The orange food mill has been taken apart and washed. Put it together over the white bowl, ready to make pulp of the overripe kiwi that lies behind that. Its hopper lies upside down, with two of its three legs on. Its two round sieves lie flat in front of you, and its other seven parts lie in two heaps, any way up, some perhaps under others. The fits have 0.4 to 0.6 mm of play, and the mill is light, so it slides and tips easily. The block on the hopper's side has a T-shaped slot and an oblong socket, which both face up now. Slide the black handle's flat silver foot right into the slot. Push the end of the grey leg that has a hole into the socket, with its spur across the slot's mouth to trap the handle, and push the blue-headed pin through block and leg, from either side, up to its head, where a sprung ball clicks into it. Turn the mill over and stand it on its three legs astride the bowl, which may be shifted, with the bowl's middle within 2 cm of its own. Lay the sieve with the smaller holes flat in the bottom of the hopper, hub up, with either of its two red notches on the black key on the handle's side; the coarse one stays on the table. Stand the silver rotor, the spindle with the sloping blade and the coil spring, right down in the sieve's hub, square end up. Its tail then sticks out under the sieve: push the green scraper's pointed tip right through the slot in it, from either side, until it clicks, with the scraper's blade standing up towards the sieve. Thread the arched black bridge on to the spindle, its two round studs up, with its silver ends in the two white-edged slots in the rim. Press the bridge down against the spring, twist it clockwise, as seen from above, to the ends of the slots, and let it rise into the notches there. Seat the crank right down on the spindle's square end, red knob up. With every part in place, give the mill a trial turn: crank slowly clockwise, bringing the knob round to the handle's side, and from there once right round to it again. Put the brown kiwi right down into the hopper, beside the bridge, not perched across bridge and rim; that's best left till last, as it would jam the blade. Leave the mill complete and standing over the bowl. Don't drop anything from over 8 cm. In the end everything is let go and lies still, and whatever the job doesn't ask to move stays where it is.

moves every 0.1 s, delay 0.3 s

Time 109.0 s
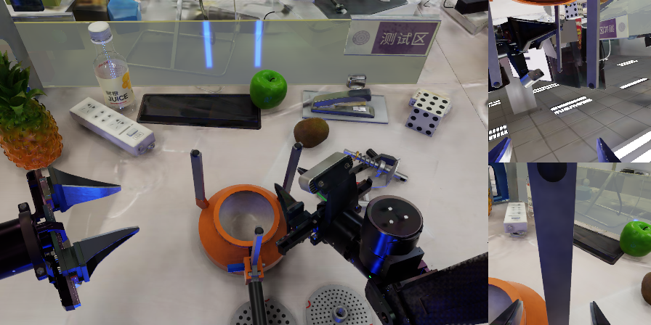C550 R518628348442512580580495559044 L469604319587515547456479587055

R498504502499501500460
R499503501499501500470
R498503500499500500487
R498503500499500500487
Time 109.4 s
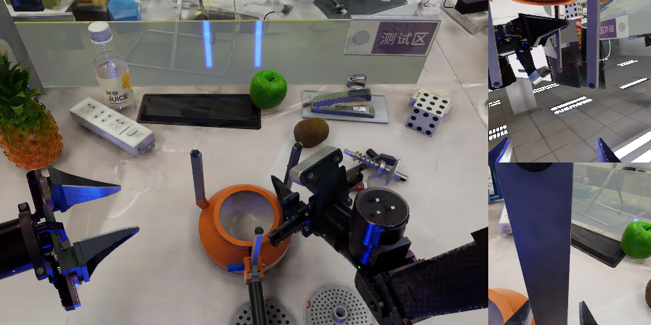C550 R517628351442512581581495559022 L469604319587515547456479587055

R498503500499500500487
R498503500
R499503499
R499503499
R499503499
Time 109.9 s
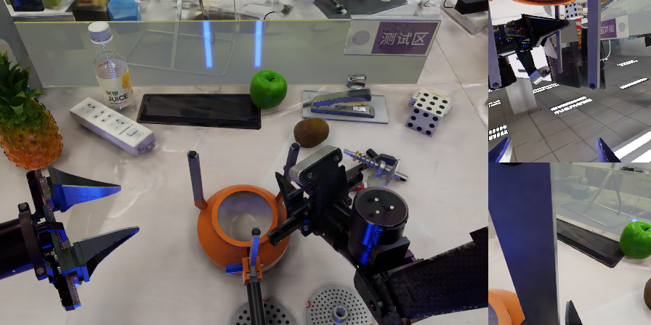C550 R517628351443512581581495558014 L469604319587515547456479587055

R499501499
R500499499
R500492498
R500485498
R500477498
R500469499
R500459499503499502490
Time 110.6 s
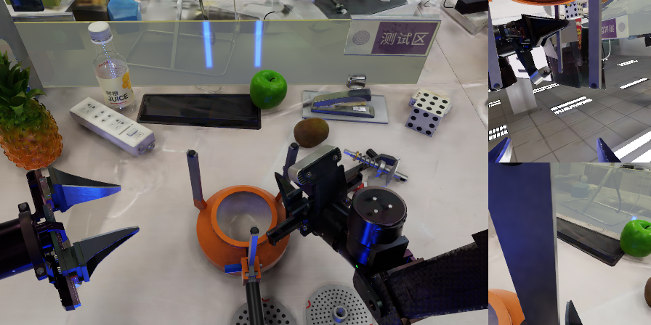C550 R516628351443514581581496558014 L469604319587515547456479587055

R500453500503500502490
R501451500503501502490
R501454500503502502490
R505467499502508504490
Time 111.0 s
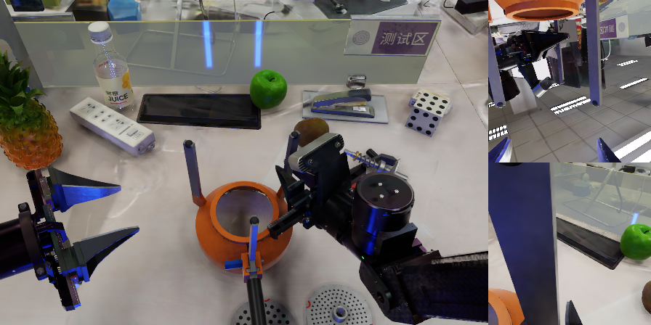C550 R516621350443517580581496559014 L469604319587515547456479587055

R508477497501514506490
R511486495500519508490
R513489495499521509490
R514488495500522510490
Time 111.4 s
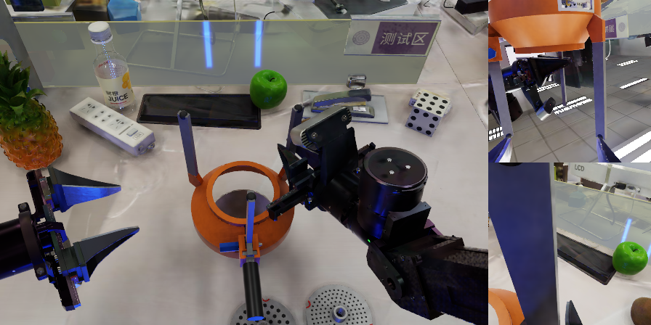C550 R516610349447517583584496554014 L469604319587515547456479587055

R515487495501523510490
R515487495501523510490
R515488495501523510490
R515488495501523510490
